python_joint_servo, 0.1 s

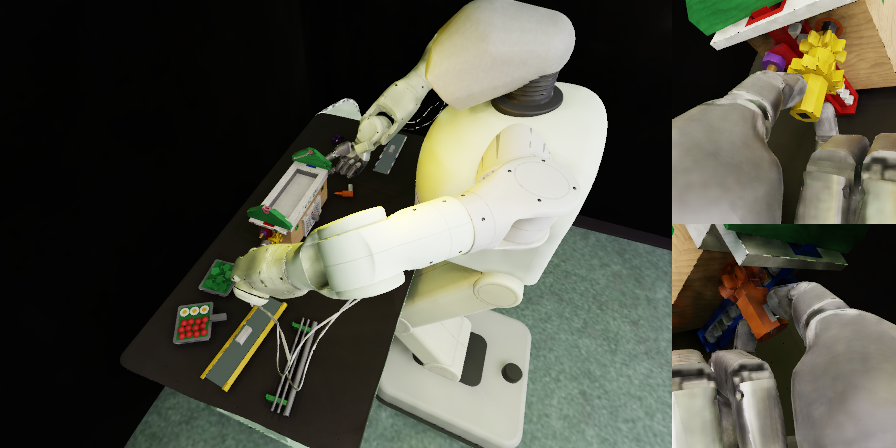R joints 86 -51 -29 97 55 -22 0, 490 -133 97, 68 73 -10, 14 1 99, 18, tips -30 -84 196, -27 -108 197, -15 -76 100, 4 -80 92, 22 -87 79. L joints 103 -43 -56 69 54 16 -33, 509 214 96, 30 -95 -12, -16 7 -98, 15, tips -30 92 191, -31 116 192, -12 79 98, 5 80 91, 24 86 80. Camera 148 690 863, 22 -61 -76, -94 -34 0
right.servo_j([1.504, -0.889, -0.498, 1.688, 0.958, -0.385, -0.007])
right.gripper.move(0.018)
right.move_thumb(-0.030, -0.084, 0.196)
right.move_index(-0.027, -0.108, 0.197)
right.move_middle(-0.015, -0.076, 0.100)
right.move_ring(0.004, -0.080, 0.092)
right.move_little(0.022, -0.087, 0.079)
left.servo_j([1.797, -0.749, -0.984, 1.212, 0.950, 0.273, -0.572])
left.gripper.move(0.015)
left.move_thumb(-0.030, 0.092, 0.191)
left.move_index(-0.031, 0.116, 0.192)
left.move_middle(-0.012, 0.079, 0.098)
left.move_ring(0.005, 0.080, 0.091)
left.move_little(0.024, 0.086, 0.080)

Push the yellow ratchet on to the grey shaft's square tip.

right.gripper.move(0.004)
right.move_index(-0.027, -0.107, 0.197)
left.servo_j([1.800, -0.745, -0.983, 1.219, 0.950, 0.267, -0.567])
left.gripper.move(0.000)
left.move_index(-0.031, 0.116, 0.191)
